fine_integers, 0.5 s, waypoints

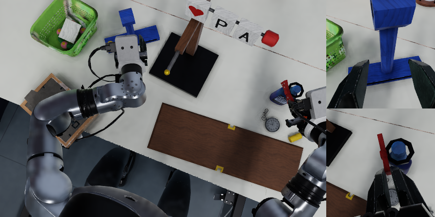R 384 -262 133, 57 47 -67, 61 -79 -3, 6. L 403 162 94, 82 43 -38, 46 -89 0, 46. Camera 133 -37 833, 18 7 -98, 37 -93 0
38449,-26201,13343,-25011,-8346,-10934,643,40277,16232,9417,-23367,-5732,-15713,4571

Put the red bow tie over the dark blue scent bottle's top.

38625,-26193,11549,-24976,-8353,-11067,0,40278,16230,9432,-23373,-5741,-15713,4530
